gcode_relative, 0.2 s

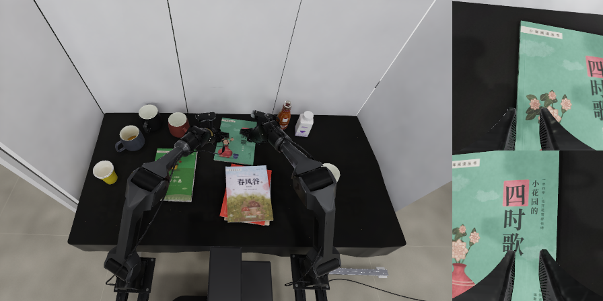R 498 -128 67, 46 16 -87, -14 -96 -25, 19. L 516 22 60, 55 -30 -78, -15 -96 25, 20. Camera -117 3 970, 52 -2 -85, -2 -100 1

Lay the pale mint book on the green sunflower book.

T1 G91 G1 X9.3 Y-2.2 Z0.2 A-0.3 B0.1 C-0.3 S17.9
T2 G91 G1 X9.1 Y-3.0 Z-0.1 A0.3 B-0.2 C-0.4 S18.6
